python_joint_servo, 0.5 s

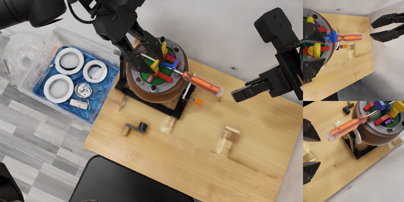R joints -146 -19 150 -89 -112 50 44, 467 -142 237, -7 24 -97, 82 -55 -19, 43. L joints 68 122 78 -102 60 25 -66, 430 91 262, -12 -69 -71, -99 17 1, 31. Camera 211 -4 884, 21 9 -97, 42 -91 0
right.servo_j([-2.556, -0.332, 2.619, -1.561, -1.960, 0.879, 0.777])
right.gripper.move(0.043)
left.servo_j([1.191, 2.137, 1.356, -1.782, 1.046, 0.434, -1.145])
left.gripper.move(0.031)

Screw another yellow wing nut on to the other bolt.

right.gripper.move(0.044)
left.servo_j([1.190, 2.133, 1.356, -1.792, 1.046, 0.440, -1.135])
left.gripper.move(0.047)
